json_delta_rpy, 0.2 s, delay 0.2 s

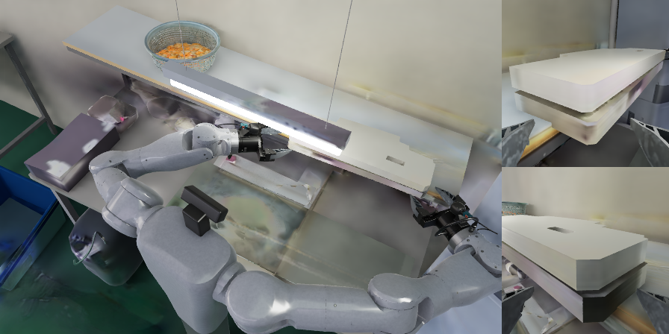R 566 -359 376, 54 83 -11, 84 -55 -4, 82. L 481 63 374, 73 -66 -14, -67 -74 0, 82. Camera -257 -386 1325, 49 39 -78, 62 -78 0

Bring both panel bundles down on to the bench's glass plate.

{"right": {"position": {"x": 0.4, "y": 9.4, "z": -0.7}, "rotation": {"roll": -0.1, "pitch": 0.2, "yaw": -0.3}}, "left": {"position": {"x": 4.0, "y": -8.1, "z": -1.2}, "grip": 1.00}}
